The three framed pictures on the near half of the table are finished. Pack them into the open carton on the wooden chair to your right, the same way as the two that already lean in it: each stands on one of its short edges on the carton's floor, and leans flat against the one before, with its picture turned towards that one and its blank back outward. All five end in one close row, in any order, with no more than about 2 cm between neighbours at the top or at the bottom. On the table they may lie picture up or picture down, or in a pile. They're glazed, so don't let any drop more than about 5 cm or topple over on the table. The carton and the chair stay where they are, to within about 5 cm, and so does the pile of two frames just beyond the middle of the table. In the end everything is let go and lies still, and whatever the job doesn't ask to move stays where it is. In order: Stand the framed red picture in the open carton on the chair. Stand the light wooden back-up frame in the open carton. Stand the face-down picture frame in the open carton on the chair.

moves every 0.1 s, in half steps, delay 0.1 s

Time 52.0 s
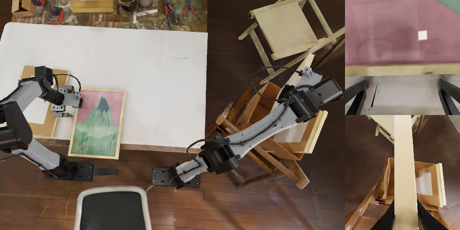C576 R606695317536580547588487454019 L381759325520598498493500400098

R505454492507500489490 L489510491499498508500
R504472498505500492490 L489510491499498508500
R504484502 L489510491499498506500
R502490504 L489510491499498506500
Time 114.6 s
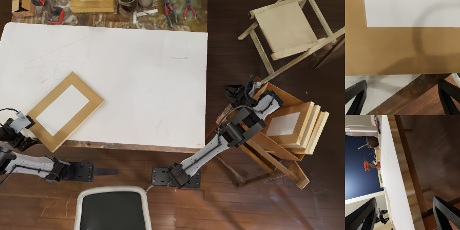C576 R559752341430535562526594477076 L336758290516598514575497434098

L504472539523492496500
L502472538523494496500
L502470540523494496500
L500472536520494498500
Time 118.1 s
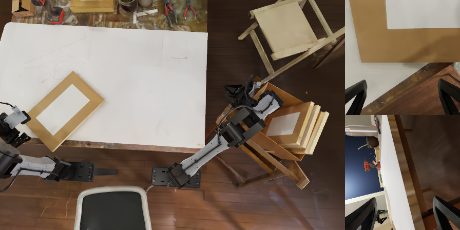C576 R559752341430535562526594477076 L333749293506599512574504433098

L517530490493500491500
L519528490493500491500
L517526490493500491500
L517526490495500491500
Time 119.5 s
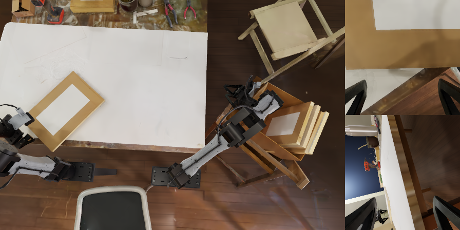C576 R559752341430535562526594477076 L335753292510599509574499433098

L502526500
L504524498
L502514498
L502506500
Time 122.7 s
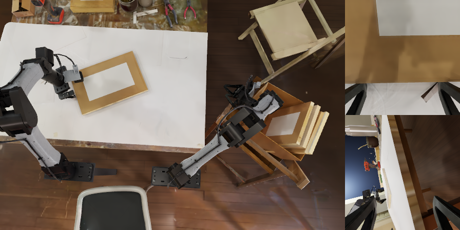C576 R559752341430535562526594477076 L378758348512599505536501407098

L581488555503516488500
L575488548505514488500
L562488537503510488500
L553486530503508488500
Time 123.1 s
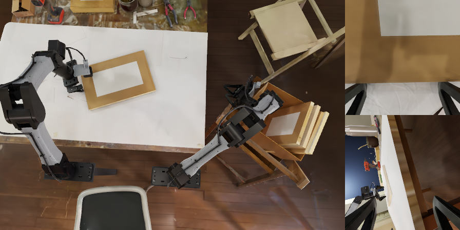C576 R559752341430535562526594477076 L388758355514599505529500404098

L549488527503508488500
L547488527503508488500
L546488525503508488500
L540488518503506488500
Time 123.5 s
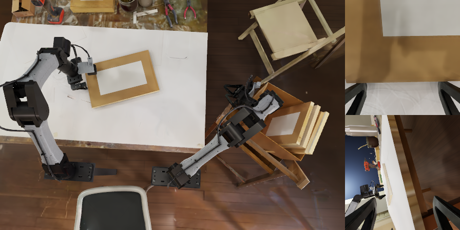C576 R559752341430535562526594477076 L392758358514599505526501403098

L539490516501506488500
L541490516501506488500
L542492517501508488500
L545492515501508488500
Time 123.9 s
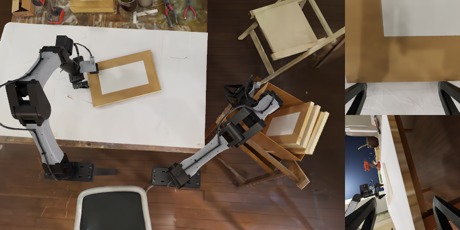C576 R559752341430535562526594477076 L394758360515599504525500403098

L539492512501506488500
L533492510501506490500
L529492509499504490500
L529492509501504490500
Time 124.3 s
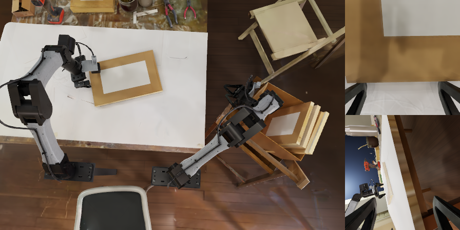C576 R559752341430535562526594477076 L396758361515599504523500403098

L527494509501504490500
L527492507501504490500
L525492507501504490500
L518494504501502492500
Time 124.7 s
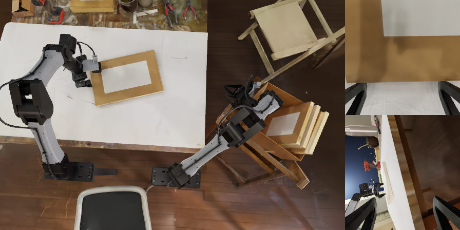C576 R559752341430535562526594477076 L398758361517599504523500403098

L510496503
L502496502
hold
hold
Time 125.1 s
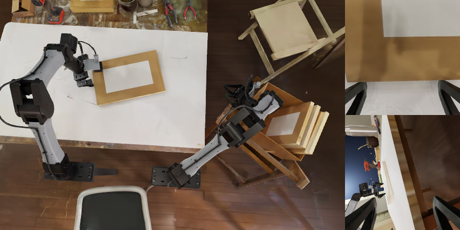C576 R559752341430535562526594477076 L400757361520598504522499402098

hold
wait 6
L511498507502502498500
L525498515504504498500
L544498519505508494500
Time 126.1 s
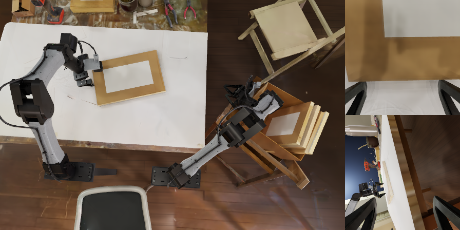C576 R559752341430535562526594477076 L400757362520598504522500402098

L558500518503510492500
L571502517501512488500
L575504516499514486500
L579506512497514486500
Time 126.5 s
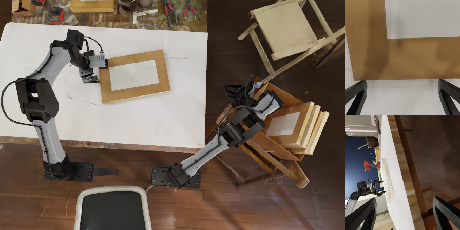C576 R559752341430535562526594477076 L408756366523597506516503401098

L581510511498514484500
L580514506496514485500
L574516506495514487500
L568516505495512489500
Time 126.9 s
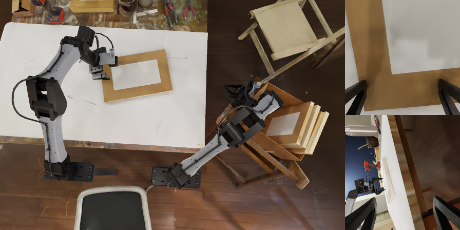C576 R559752341430535562526594477076 L422755370532595505507503400098

L566516503497512490500
L565516491495512489500
L566518481495510489500
L563520470495506491500
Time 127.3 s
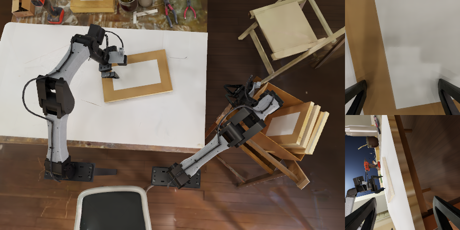C576 R559752341430535562526594477076 L434755370539592502500502400098

L562520464493502493500
L557520458490498495500
L560522450490498495500
L566522445490498497500
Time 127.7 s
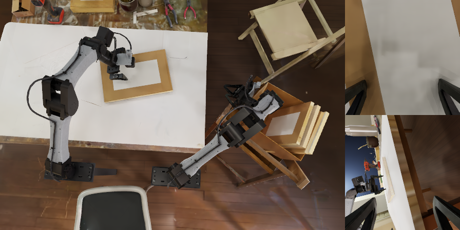C576 R559752341430535562526594477076 L445755368545589502497503400098

L564522444490498497500
L563520456490496497500
L564518467492496497500
L561516476494496497500
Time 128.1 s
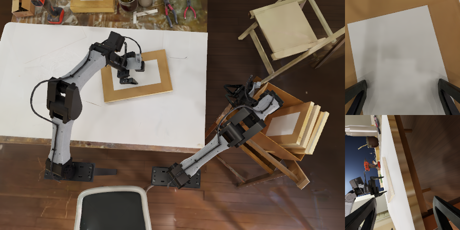C576 R559752341430535562526594477076 L458754363550587500496503400098

L558518486494494497500
L545520495494492497500
L540516504496492498500
L534514502496494500500
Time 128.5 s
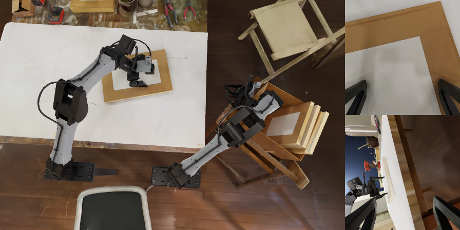C576 R559752341430535562526594477076 L468755360553585499496501400098

L528516503
L500508502
L476500503498496502500
L463476504498496504500
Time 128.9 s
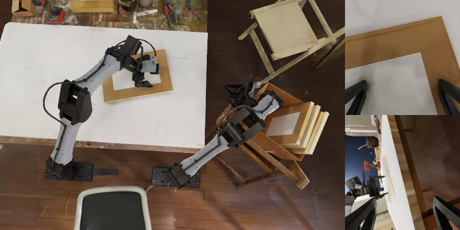C576 R559752341430535562526594477076 L473755360554584498496501400098

L460452502
L445424506503494506500
L436400515512492505500
L422396518519490508500
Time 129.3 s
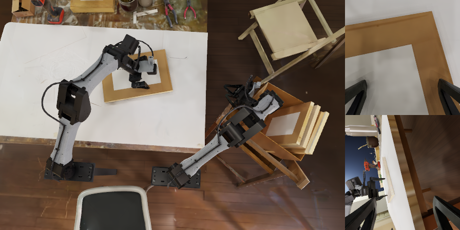C576 R559752341430535562526594477076 L469752357552585493497493400098

L408406514523490512500
L395432503520488520500
L413464501514490520500
L412474497514490522500
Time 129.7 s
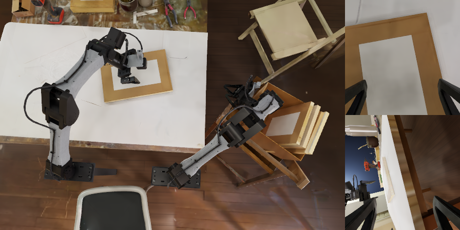C576 R559752341430535562526594477076 L459739358550587501501501400098

L404474492514490524500
L390462492516488524500
L409460501516490520500
L408462496516490520500
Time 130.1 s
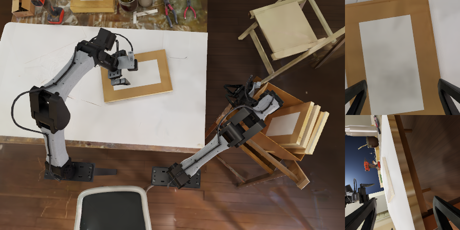C576 R559752341430535562526594477076 L448736356543590506505504400098

L403468488516490524500
L391468482515488526500
L410468491516490522500
L409468490516488522500
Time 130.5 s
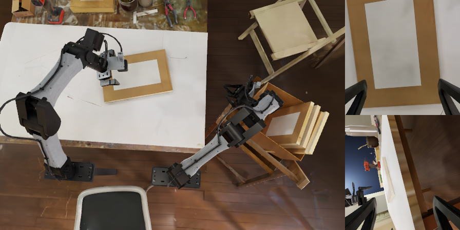C576 R559752341430535562526594477076 L437732354536592512509509401098

L403472484514488524500
L389470480516486524500
L409472486514490522500
L409472484514490522500
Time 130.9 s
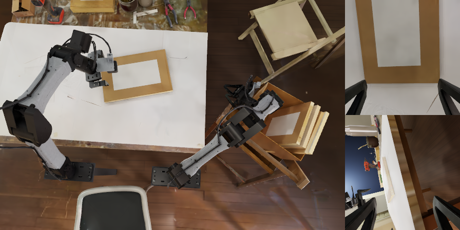C576 R559752341430535562526594477076 L426728352529594518513514402098

L404476478514488524500
L390474472513486526500
L410474480514488524500
L412474481514490524500
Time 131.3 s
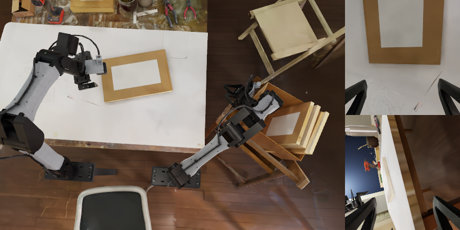C576 R559752341430535562526594477076 L415724349522595524517520404098

L412482475512490523500
L410482474512488523500
L418480479512488521500
L439486486510492517500
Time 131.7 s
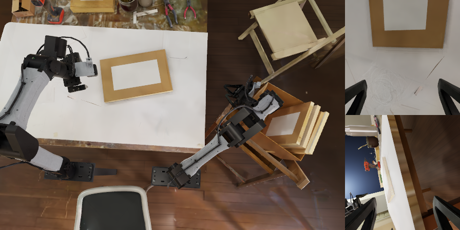C576 R559752341430535562526594477076 L405721346515595529519526405098

L445490486508492517500
L447492486506492517500
L447490486506492515500
L449490485506492515500
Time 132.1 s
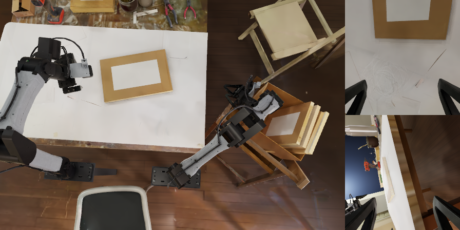C576 R559752341430535562526594477076 L401719346511594531520528406098

L452492483506494515500
L453492485506494515500
L453492485506492515500
L455492487507492513500
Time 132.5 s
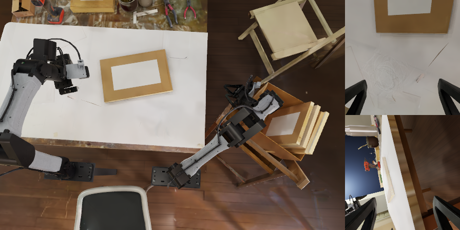C576 R559752341430535562526594477076 L397718344509594532521530407098

L461494488507492513500
L465494490505494511500
L469496491503494510500
L469496491503494510500
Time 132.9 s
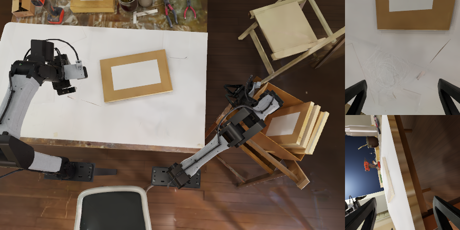C576 R559752341430535562526594477076 L396718344507594534521532407098

L471496491503494510500
L471498491503494510500
L477498492503496508500
L486498495503498506500
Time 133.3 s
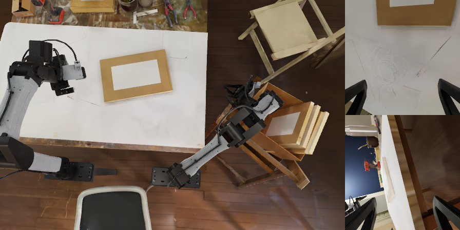C576 R559752341430535562526594477076 L393718343505594534522533408098

L492500499
hold
hold
hold
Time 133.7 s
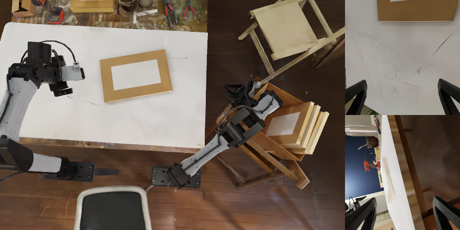C576 R559752341430535562526594477076 L392717343502593535521534409098

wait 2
L513516513492502497500
L523532527486502495500
L532548540481504492500
L540558544475504489500
L550556545475504487500
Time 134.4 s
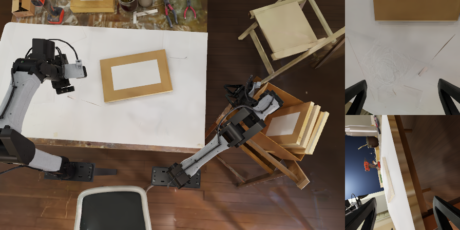C576 R559752341430535562526594477076 L392723346502596529521528406098

L557554548475504485500
L559556550475504485500
L559560550475504485500
L559566548475502485500
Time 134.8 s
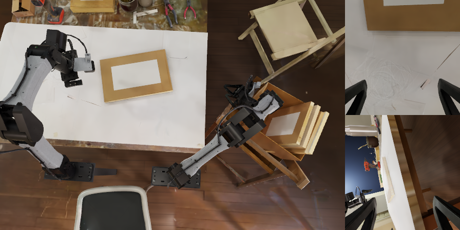C576 R559752341430535562526594477076 L398731354506598517520515403098

L558566544475502485500
L549552533481502486500
L540548520487500489500
L533544512491500491500
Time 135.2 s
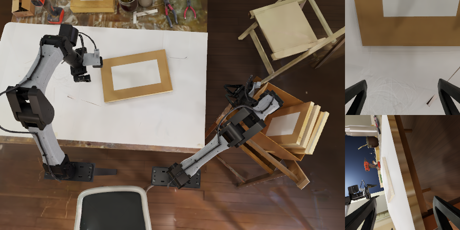C576 R559752341430535562526594477076 L403741361510599506519504402098

L529544509493500491500
L527544507493500491500
L526536505495500493500
L524536501493500493500
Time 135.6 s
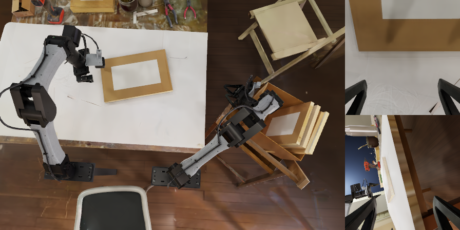C576 R559752341430535562526594477076 L404745362511599505519503402098

L523538496493500493500
L523544494490500495500
L521548490488500495500
L521550490488500495500
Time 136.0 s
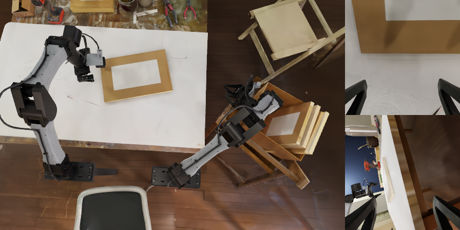C576 R559752341430535562526594477076 L404746363512599506519504402098

L521546488490500495500
L521540488490500495500
L521532488490500495500
L521528490490500495500
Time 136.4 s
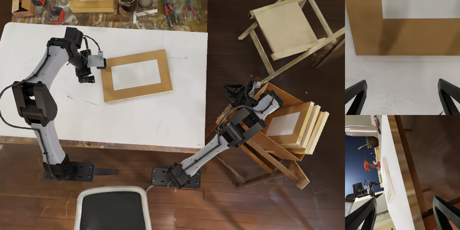C576 R559752341430535562526594477076 L404749363512599506519504402098

L521528490490500495500
L521528490490500495500
L517524492492500495500
L511512495494500495500
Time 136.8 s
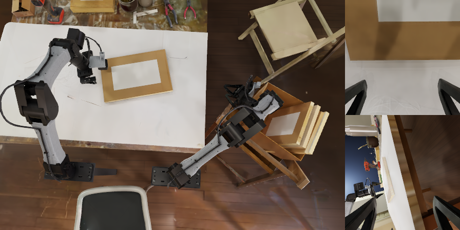C576 R559752341430535562526594477076 L406752362513599503518501402098

L504504498
hold
hold
L500496502
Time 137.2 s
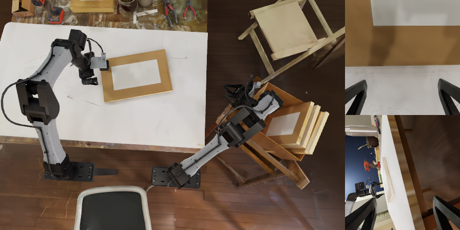C576 R559752341430535562526594477076 L407753362514599501518499402098

L500496504
L500496504
L500496504
L500496504
L500496504
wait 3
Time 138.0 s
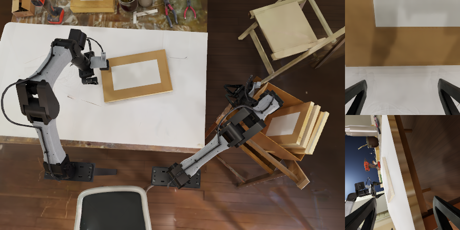C576 R559752341430535562526594477076 L407753362515599502518499402098

hold
L498512500
L498524500
L498530496
L497534492
L497530488
L497524488
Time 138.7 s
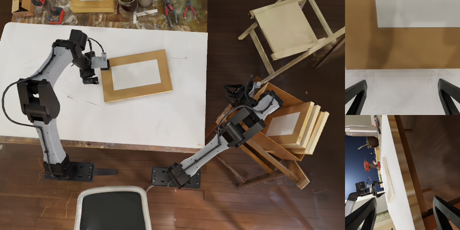C576 R559752341430535562526594477076 L407755363515599503518501402098

L509520491
L523516496498502502500
L536514502498504500500
L545510509500506500500
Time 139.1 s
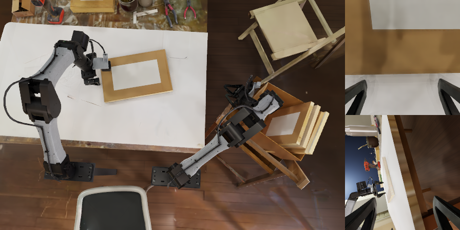C576 R559752341430535562526594477076 L409757363515599502518499402098

L551502515502508498500
L563500517500512496500
L575502518501514494500
L581502517501516492500
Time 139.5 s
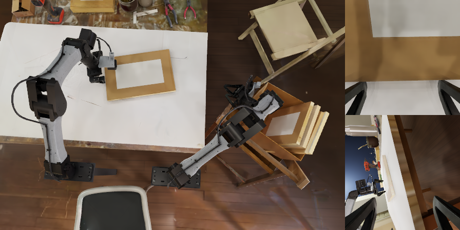C576 R559752341430535562526594477076 L415757366514599502514500401098

L583502513499516490500
L584502509499516490500
L586504503497518488500
L589504499497518488500
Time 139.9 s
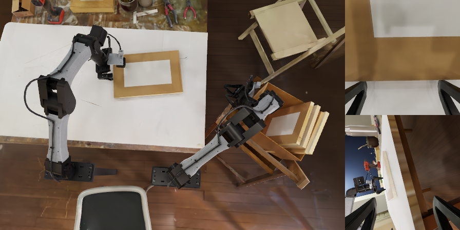C576 R559752341430535562526594477076 L425757370515599502507501400098

L591504492497516488500
L592502484499514488500
L591502475497510490500
L590504469495508489500
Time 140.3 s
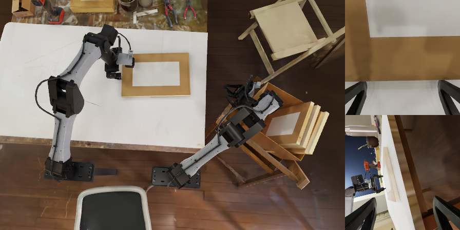C576 R559752341430535562526594477076 L436757370518598501501501400098

L588504469495504489500
L586506467495502489500
L586504467495502487500
L586504467497502488500
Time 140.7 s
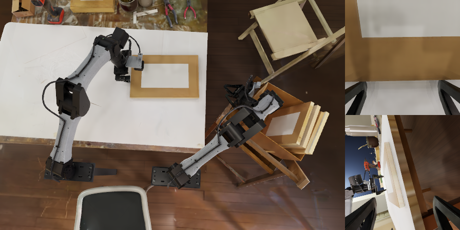C576 R559752341430535562526594477076 L447757366519598500499500400098

L588504469497502486500
L586504469496500485500
L584504471494500481500
L583504477496500477500
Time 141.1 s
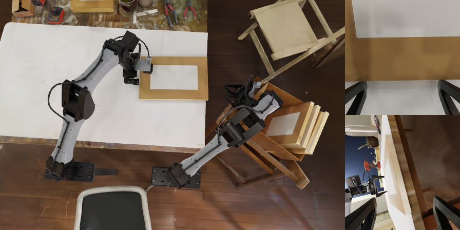C576 R559752341430535562526594477076 L458757363523597500499501400098

L581502480496502477500
L573502479494502479500
L562504482494502483500
L558502488496502485500
